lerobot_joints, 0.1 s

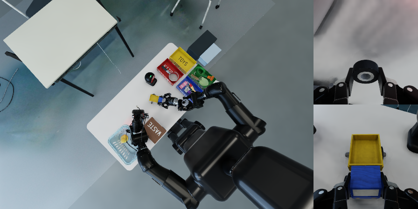R joints 71 -9 -33 77 110 17 25, 456 -54 63, 65 39 -65, 52 -86 0, 47. L joints -72 9 15 -36 99 -35 -26, 493 153 57, 24 -24 -94, 72 70 1, 41. Camera 385 66 1047, 7 -7 -100, -71 -71 0
{"right_j1.pos": 71.3, "right_j2.pos": -9.1, "right_j3.pos": -32.7, "right_j4.pos": 76.6, "right_j5.pos": 110.1, "right_j6.pos": 17.4, "right_j7.pos": 24.9, "right_grip.pos": 54, "left_j1.pos": -71.8, "left_j2.pos": 9.4, "left_j3.pos": 14.6, "left_j4.pos": -36.2, "left_j5.pos": 98.6, "left_j6.pos": -35.0, "left_j7.pos": -25.6, "left_grip.pos": 47}

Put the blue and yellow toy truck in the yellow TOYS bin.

{"right_j1.pos": 75.5, "right_j2.pos": -12.1, "right_j3.pos": -31.9, "right_j4.pos": 82.4, "right_j5.pos": 111.0, "right_j6.pos": 16.4, "right_j7.pos": 26.8, "right_grip.pos": 2, "left_j1.pos": -71.8, "left_j2.pos": 9.4, "left_j3.pos": 14.6, "left_j4.pos": -36.2, "left_j5.pos": 98.6, "left_j6.pos": -35.0, "left_j7.pos": -25.6, "left_grip.pos": 0}
